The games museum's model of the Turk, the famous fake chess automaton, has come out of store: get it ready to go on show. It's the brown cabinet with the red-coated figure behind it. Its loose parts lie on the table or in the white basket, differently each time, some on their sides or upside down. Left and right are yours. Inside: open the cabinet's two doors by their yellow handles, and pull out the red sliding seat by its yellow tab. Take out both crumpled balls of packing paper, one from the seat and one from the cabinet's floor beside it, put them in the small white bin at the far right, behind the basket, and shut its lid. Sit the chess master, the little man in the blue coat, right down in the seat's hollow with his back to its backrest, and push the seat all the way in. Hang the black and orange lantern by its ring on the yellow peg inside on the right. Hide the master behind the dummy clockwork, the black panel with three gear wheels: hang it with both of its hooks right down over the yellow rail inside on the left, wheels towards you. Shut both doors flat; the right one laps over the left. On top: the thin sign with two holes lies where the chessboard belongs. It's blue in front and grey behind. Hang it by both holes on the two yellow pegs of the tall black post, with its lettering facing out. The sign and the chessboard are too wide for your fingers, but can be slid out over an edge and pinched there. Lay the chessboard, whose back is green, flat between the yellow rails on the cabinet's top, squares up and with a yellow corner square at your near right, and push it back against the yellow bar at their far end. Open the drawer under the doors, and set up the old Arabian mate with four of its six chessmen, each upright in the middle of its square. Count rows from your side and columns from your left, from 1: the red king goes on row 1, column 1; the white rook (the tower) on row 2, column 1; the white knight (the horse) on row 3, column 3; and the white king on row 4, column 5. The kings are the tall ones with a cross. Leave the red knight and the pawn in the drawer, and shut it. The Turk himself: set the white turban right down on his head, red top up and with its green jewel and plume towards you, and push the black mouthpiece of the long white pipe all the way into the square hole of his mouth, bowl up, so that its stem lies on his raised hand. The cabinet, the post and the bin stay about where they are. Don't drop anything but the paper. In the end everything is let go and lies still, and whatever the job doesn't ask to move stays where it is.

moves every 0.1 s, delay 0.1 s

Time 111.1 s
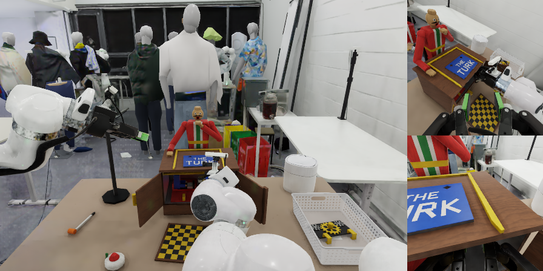C520 R515621475517525595598499482026e518586309 L455570441583544534550467420042e348534315

R500505499
hold
R500500500501501500514
R500500500501501500514
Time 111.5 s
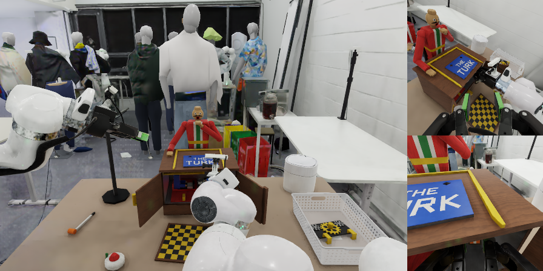C520 R515623475517525595598499482026e518586309 L455570441583544534550467420042e348534315

R500500500501500500514
R500499500500500501508
hold
hold
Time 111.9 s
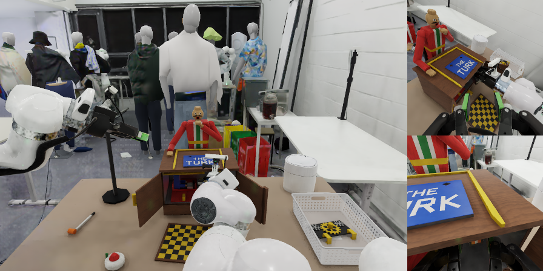C520 R515622475517524595598500482040e518587308 L455570441583544534550467420042e348534315

hold
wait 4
R498498491
R497496481
R496492470
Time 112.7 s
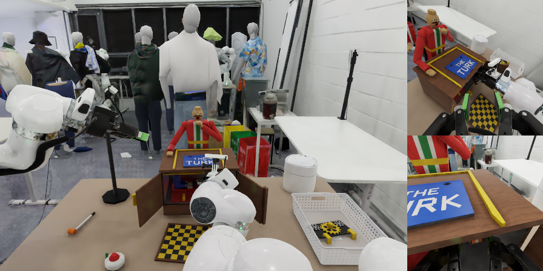C520 R514622474517524595598500482040e519587307 L455570441583544533550467420042e348534315

R497491469
R497493475
R500496488
R500497492
